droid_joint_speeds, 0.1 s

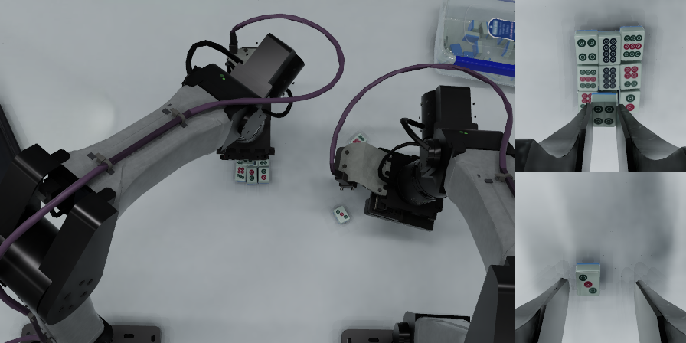R joints -2 81 42 -47 -15 -81, 221 -230 26, 8 25 -97, 98 -19 4, 46. L joints -38 104 73 -43 -8 -36, 290 10 54, 30 -5 -95, -2 -100 5, 16. Camera -10 -15 860, 32 1 -95, 2 -100 -1

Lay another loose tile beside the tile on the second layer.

[0.02, -0.01, -0.08, 0.00, 0.00, -0.01, 0.49, 0.01, 0.07, 0.02, -0.03, -0.01, 0.00, 0.90]
